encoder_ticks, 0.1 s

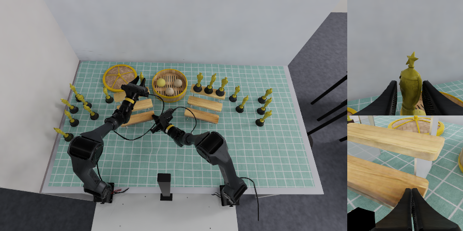R joints 44 123 -59 1 -43 1, 387 81 69, 70 65 -29, 68 -73 -1, 0. L joints -19 104 -59 1 -41 -1, 508 144 246, 95 -31 3, -31 -95 1, 28. Camera -89 -18 1022, 46 -1 -89, 2 -100 2
2544,3450,1379,2056,1559,2056,0,1835,3230,1375,2054,1580,2037,28

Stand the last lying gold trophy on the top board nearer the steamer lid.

2543,3464,1391,2051,1585,2062,0,1834,3240,1387,2052,1552,2038,21
